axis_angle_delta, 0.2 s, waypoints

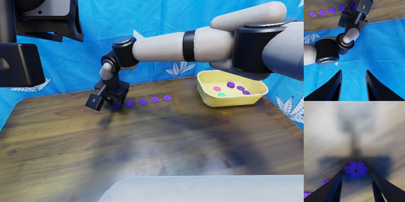R 454 188 16, 1 1 -100, 40 92 1, 41. L 321 196 325, 60 0 -80, 0 100 0, 33. Base. Camera 65 59 429, 70 -1 -72, -1 -100 0

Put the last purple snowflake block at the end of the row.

right position: -0.6 -0.2 1.6; rotation: -0.72 0.70 0.02 0.7; gripper: 4.3
left position: 0.0 0.0 0.0; rotation: 0.82 0.06 0.57 0.5; gripper: 3.4
base: 0.0 0.0 0.0
